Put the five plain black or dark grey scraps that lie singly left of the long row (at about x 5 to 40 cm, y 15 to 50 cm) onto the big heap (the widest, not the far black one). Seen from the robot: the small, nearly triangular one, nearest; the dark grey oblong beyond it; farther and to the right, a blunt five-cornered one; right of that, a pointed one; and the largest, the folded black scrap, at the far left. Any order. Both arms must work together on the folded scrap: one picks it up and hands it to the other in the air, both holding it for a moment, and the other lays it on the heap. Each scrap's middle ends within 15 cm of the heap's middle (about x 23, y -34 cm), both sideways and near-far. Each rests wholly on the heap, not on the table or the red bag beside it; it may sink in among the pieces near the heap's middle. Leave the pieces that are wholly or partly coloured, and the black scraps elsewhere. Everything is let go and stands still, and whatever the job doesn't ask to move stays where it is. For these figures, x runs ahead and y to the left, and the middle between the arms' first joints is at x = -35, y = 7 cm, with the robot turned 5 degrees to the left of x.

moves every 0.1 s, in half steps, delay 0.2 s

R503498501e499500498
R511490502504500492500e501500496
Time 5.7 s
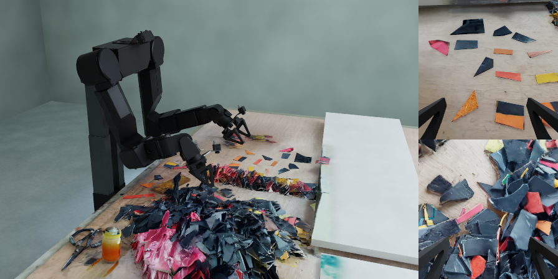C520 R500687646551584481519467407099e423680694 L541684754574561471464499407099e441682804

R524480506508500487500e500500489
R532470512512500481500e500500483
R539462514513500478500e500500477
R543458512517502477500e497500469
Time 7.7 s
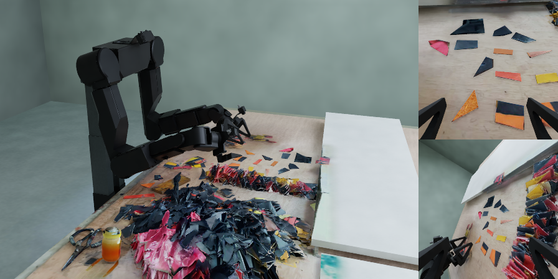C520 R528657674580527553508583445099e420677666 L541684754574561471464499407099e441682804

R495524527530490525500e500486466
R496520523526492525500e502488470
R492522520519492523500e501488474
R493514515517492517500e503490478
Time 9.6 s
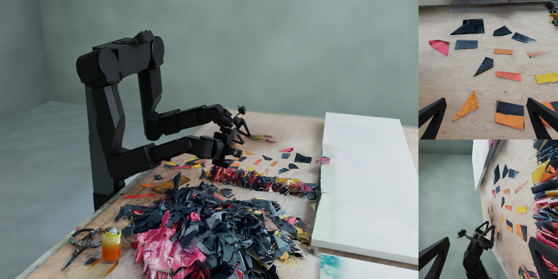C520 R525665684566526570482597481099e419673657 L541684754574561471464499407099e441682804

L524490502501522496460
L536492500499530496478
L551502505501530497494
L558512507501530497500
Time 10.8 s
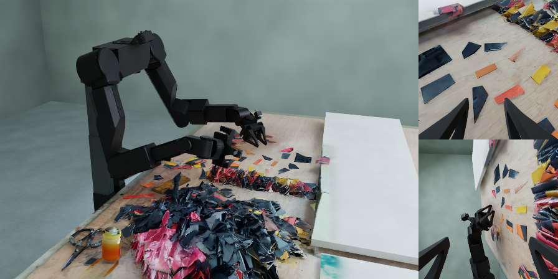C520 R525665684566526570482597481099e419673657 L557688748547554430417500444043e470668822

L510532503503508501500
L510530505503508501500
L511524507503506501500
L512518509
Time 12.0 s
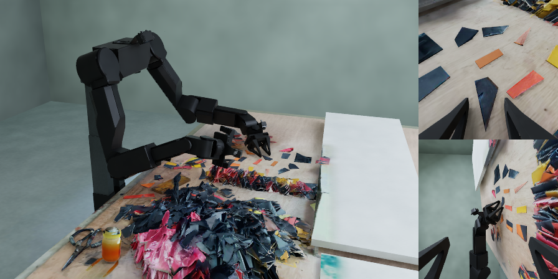C520 R525665684566526570482597481099e419673657 L561700749537554425411499455043e479663823

hold
hold
hold
hold
hold
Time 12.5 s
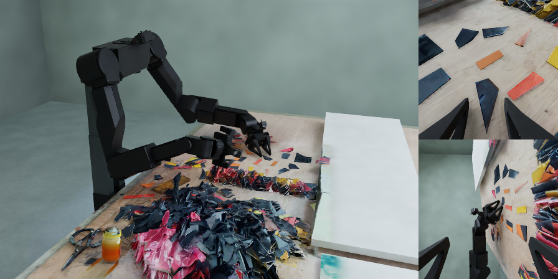C520 R525665684566526570482597481099e419673657 L562700749537554425411499455043e479662822

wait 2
R503502501499500498460 L498504505500502500500
R505502502499500498460 L493506509
R508504505497498499465 L495510510
R512504509497498497485 L497510510
R516504514 L496512506
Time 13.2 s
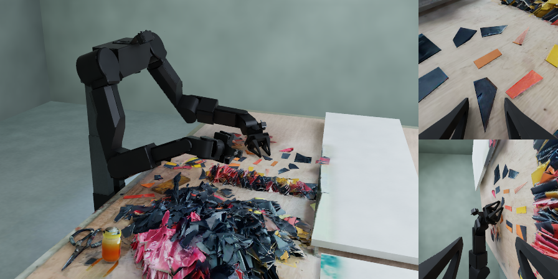C520 R525665684566526571483597481066e420673657 L561700749536554424410499456043e479662823

R516508515499500496500 L494516506
R519508518497500497500 L489520506
R521508522497500497500 L488526507
R522502526 L488524507503502501460
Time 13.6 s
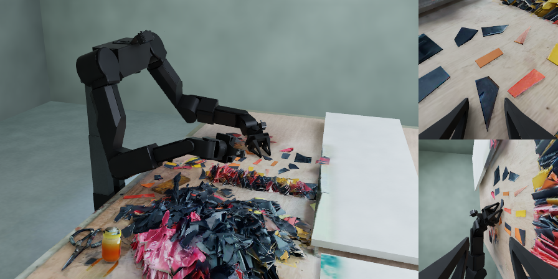C520 R528667684566526570485596478050e421673657 L562701749537553424410500456043e479662823

R520504527501498496500 L486524507503502503460
R521506524499498496500 L489522510504498505470
R520508525499498496500 L492522513504498505484
R521504524 L492522513504498505484
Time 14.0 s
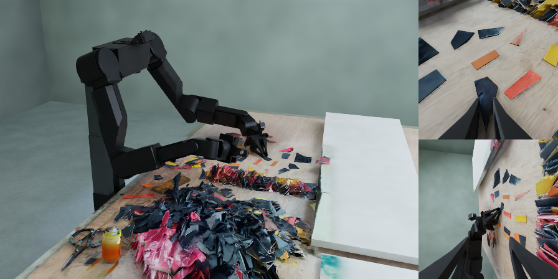C520 R531667686567526570487596476050e424673658 L561701748536552422409501458016e480662823

R520506525499498496500 L492522513504498505484
R522506526 L492502513504498505490
R520506527499498496500 L494482513
R522504526 L493466509
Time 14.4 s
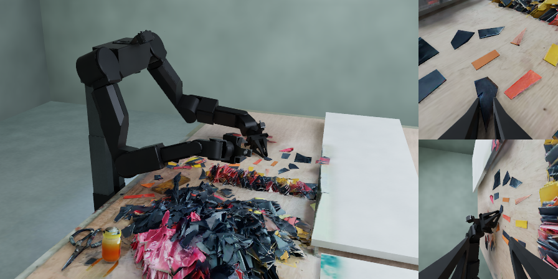C520 R534669689567526569489596474050e426672659 L561701748536552423409501458016e480662823

R520504525499498496500 L493454498
R520504525 L490436474492504495490
R518504525499498498500 L491418450487510492490
R514504522 L491428450487510492490
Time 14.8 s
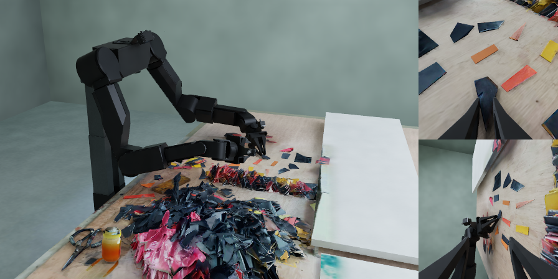C520 R538670691567526569492596472050e429672660 L559699750534558426410498457016e478662824

R513502523499498496500 L488436438484516491490
R514502522 L485434424480522492490
R513502523 L494436430480518492490
R515502524499498498500 L491444427480518492490
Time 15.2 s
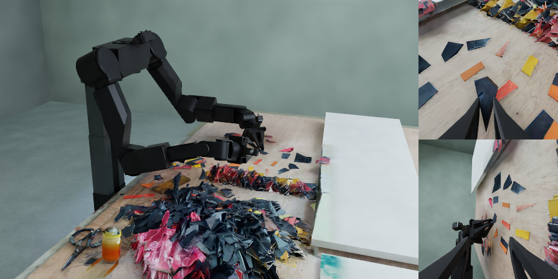C520 R541671693567527569493595470050e431671661 L556691743529553420407497464016e479663823

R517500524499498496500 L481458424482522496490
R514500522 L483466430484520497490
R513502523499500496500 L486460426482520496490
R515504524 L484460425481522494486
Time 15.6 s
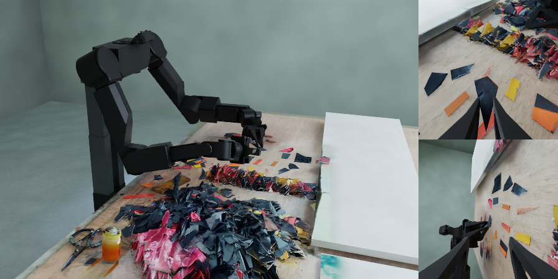C520 R543672695567527569494595469050e433671662 L553684733521545413403498475016e483662818

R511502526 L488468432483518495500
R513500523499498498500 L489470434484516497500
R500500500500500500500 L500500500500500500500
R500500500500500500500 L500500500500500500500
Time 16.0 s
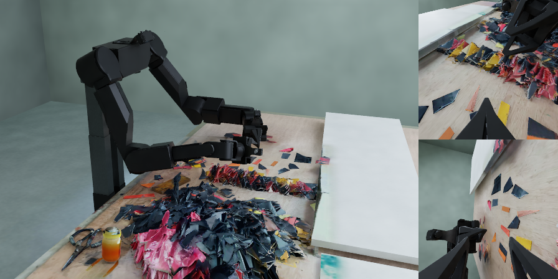C520 R545673697568527568496594467050e435670663 L550679720509534406401498489000e488661811

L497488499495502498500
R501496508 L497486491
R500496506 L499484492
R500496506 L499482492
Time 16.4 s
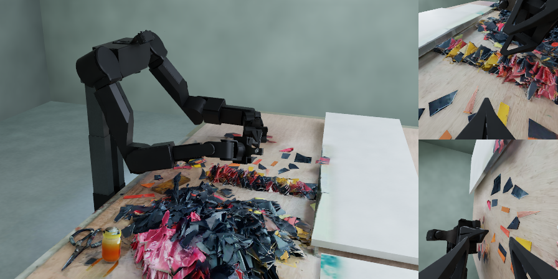C520 R545673697568527568495594467050e435670663 L550680720508534406401497490000e489660810

R488494496503500501500 L501478491502498499540
R476490487506500504500 L501476491507494502540
R458478471511502507500 L502478487514490503540
R441476460514504510500 L500490487520486508529
R430478449510504509500 L496496484518488508515
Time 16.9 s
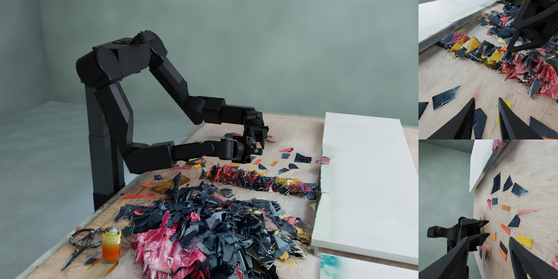C520 R544672696567528569493595469050e434670662 L552681720512542410401495485035e489661810

R432474452508502505500 L495496485515490505506
R434468458508502504500 L497496486513490506500
R446474468508504504500 L497502486517488507500
R455482482506502504500 L496508484520486510500
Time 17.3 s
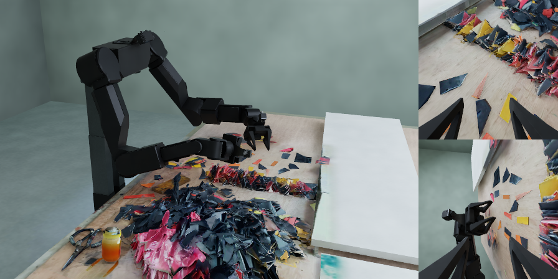C520 R532668688566527571485596477050e426672659 L554683721519558420404493472056e488662808

R473492495 L493508481522486509500
R486496497 L495510481524486508500
R492502496 L498506482524486508500
R492504496 L500506481524486508500
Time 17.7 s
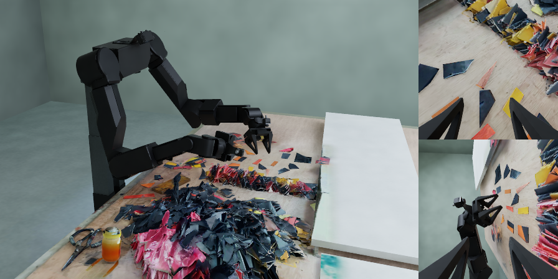C520 R526664685566526571483597481050e421673657 L555688722522573436410491458056e487663804

R492504496 L501502480524486506500
R492504496 L503498480524486506500
R493504498 L503502480524486508500
R496502499 L501506480522486509500
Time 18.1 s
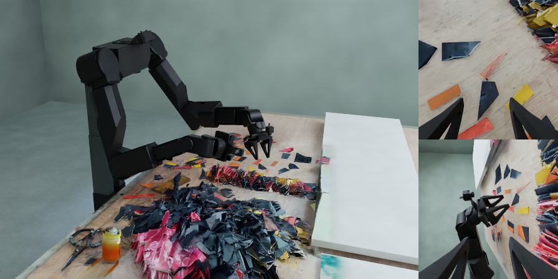C520 R526664685566526571483597481050e421673657 L555693723523586454416493446056e488664799

L501502480513492506500
L500502483508496504500e518484491
L503504490507496502500e520484497
L504504494509498501500
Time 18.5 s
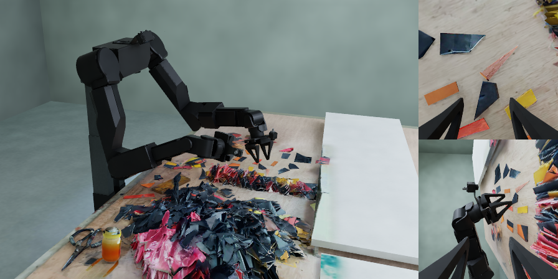C520 R526664684566526571483597481050e420673657 L555696721521593471423498437056e490663791

L507502502506496500500
L505502496
L504500492
L502498495e511490507
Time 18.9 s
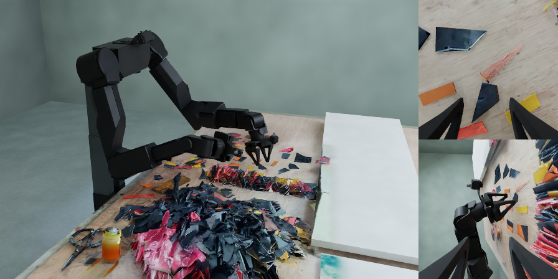C520 R525664684566526571482597481050e420673657 L555698721520595477424500434056e492661791

L502494493e511490507
L505490496
L510486498
L508486497
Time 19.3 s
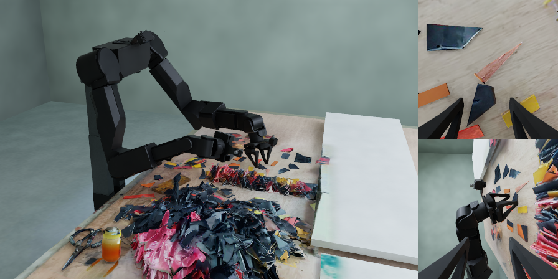C520 R525665684566526571482597481050e420673657 L554700720519595477424500435056e493661791

L508488497
L506490498
L503492497
L499496498
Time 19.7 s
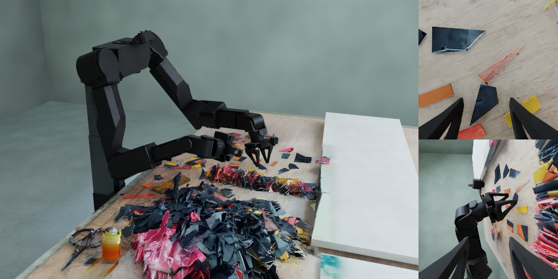C520 R525665684566526571482597481050e420673657 L555699720520595477424500435056e493660791

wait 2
R501502502 L493500505499504504500
R503502503 L484500508500508506500
R506504506500496500500 L493504509
R510506509 L497508503
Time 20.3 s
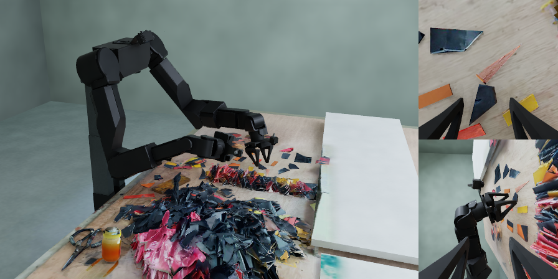C520 R525665684566526571482597481050e420673657 L554699721518595476423499436056e494660792

R515506512498496501500 L496514499e507494508
R520508514498494501500 L494516500e508492510
R523504517498494501500 L498516505
R526500514498494501500 L503510503
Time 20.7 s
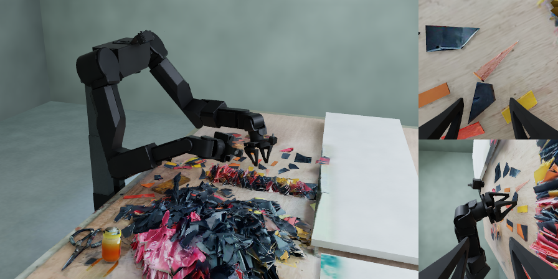C520 R525665685565526572483597481050e420673657 L554699721517595475422497437056e494660793

R525500516497494499500 L500512500
R525504516 L500514500
R524504519498494501500 L498516501e506492506
R525502523500492500500 L494518502e507492508
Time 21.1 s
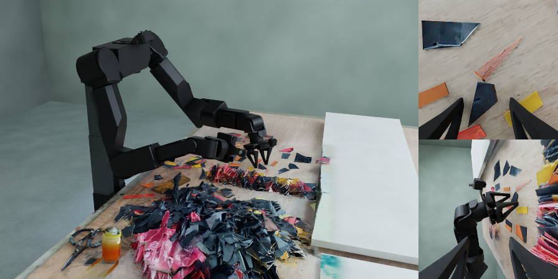C520 R528666686562527574484596478050e423672656 L554701721518595476422498437056e495659794

R528500524499494498500 L492522507
R528500524498494501500 L489528510
R524502525498494501500 L491524510503498501460
R525500523499494498500 L491522510503498503460
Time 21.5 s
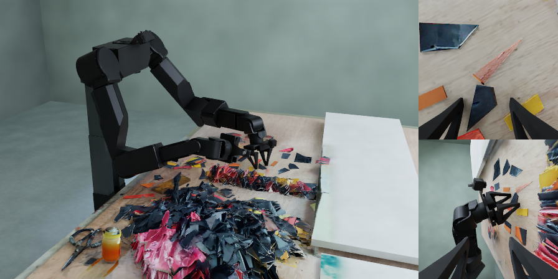C520 R530668688560528575485596477050e426671656 L554702721519595475422499438056e496658795

R525500523499494498500 L488522507504500505460
R526504525498494501500 L486522503503500503470
R526500525498494501500 L486522503503500503470e502496506
R524498525498494501500 L484522504503500503470e505496507
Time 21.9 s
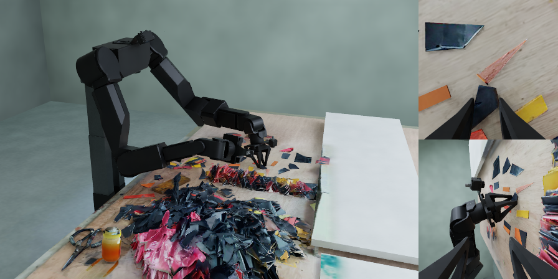C520 R533669690558528577485596475050e429670656 L555702721520595475422499437030e496657795

R524500525497494499500 L485502505504504505490
R524500525499492498500 L486482503
R526502525500492500500 L492474501
R525502523498494501500 L499470498
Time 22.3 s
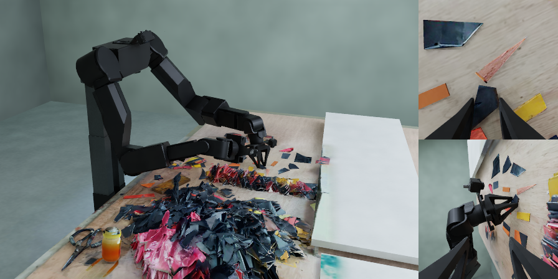C520 R535670693555529578486596474050e432669657 L554702722518595476422499437030e497656796

R524500525498494501500 L501464496495508498490
R522500526497494499500 L500454494492514496490e520474525
R525500527497494499500 L507446495487524494490e529462532
R524500525498494501500 L513442495488536490490
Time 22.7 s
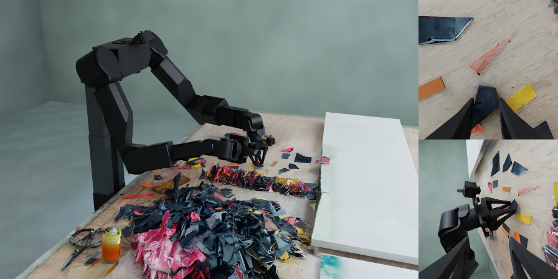C520 R538671695553530579487595472050e435668657 L551699722514596475420496440030e498655798

R524500525498494501500 L509446490487536492490
R524500525499492498500 L501452485485536495490
R523502528499492498500 L501456485485534495490
R523504528498494501500 L507458489487532494490
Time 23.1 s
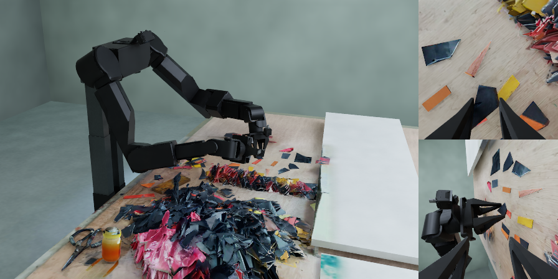C520 R540672697550531581488595471050e438666658 L550689719510592462407494463030e502649803

R523500528498494501500 L505464485488534496490e531454504
R522498526498494501500 L503464480488534496490e532452495
R522498526497494499500 L504470482490534495490
R520500527497492499500 L501474478489530498490
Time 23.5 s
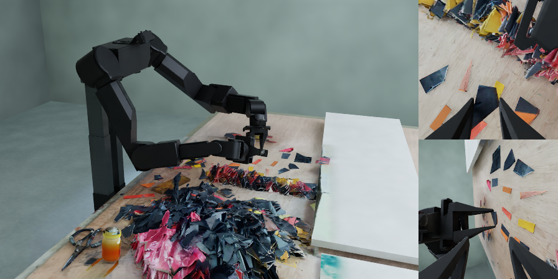C520 R543674700548532582489595470050e441665659 L548682715500587451401494490030e507643803

R517500524498494501500 L503488484494518500490
R516498522 L500488477494516500490
R516496520 L494488470491518499490
R514496522497494499500 L496488472493516498490
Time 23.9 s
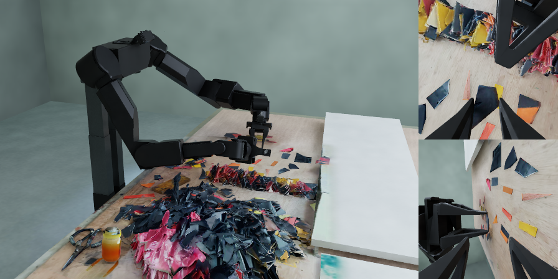C520 R544675702546532583489594469050e444664659 L548678713492584447400496509030e511637801

R514494521497494499500e523484498 L499490479495514498490
R515492518 L502492482497510497490
R512496515 L502494482497510497490
R512498510 L496492478495512498490
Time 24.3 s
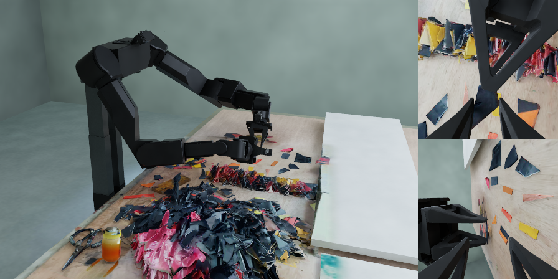C520 R545675703544533583490594468050e445663660 L547677709486581444402497520030e513635798

R512498510 L498492477496512499490
R510496511 L500494483497508499490
R510492511 L505496490
R510492511 L502496493
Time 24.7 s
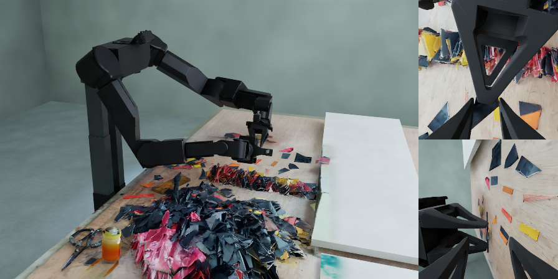C520 R545676704544533583490594468050e446662660 L546676707482580443404499528030e514633795

R510490511 L500496494
R510492511 L500496494
R509490512 L500496494
R503496509 L500496494
